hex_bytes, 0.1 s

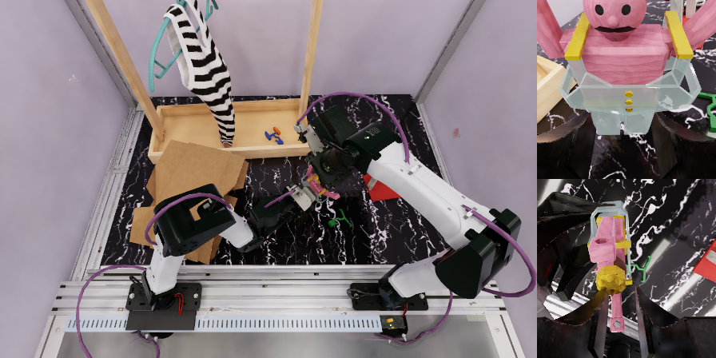R 140 654 374, -19 91 35, 81 -5 58, 27. L 111 761 406, 77 3 64, 61 26 -75, 54. Camera 853, -1 86 51, 100 2 0

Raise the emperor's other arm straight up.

7C17FC7C58027EC803B32800800800800800800D76
